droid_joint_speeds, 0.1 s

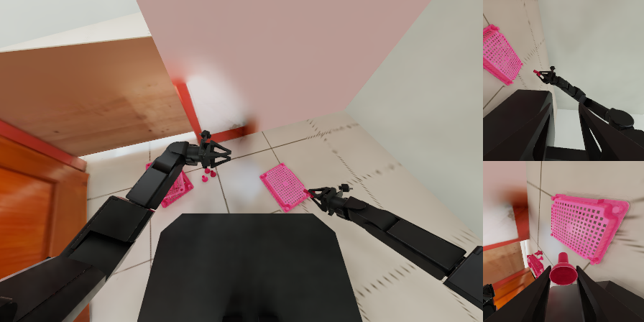R joints 10 52 35 -91 -122 -6 11, 395 -294 172, 56 47 -68, -52 -43 -73, 36. L joints 12 -25 -24 89 113 3 -69, 479 73 360, 0 -100 -9, 0 -9 100, 39. Torso joints 322. Base. Camera 220 25 769, 50 0 -87, 0 -100 0

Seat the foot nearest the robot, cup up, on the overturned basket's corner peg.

[0.15, -0.11, -0.43, 0.00, 0.08, -0.58, 0.06, 1.00, 0.00, 0.00, 0.00, 0.00, 0.00, 0.00, 0.00, 0.60, 0.000, 0.000, 0.000, 0.00]
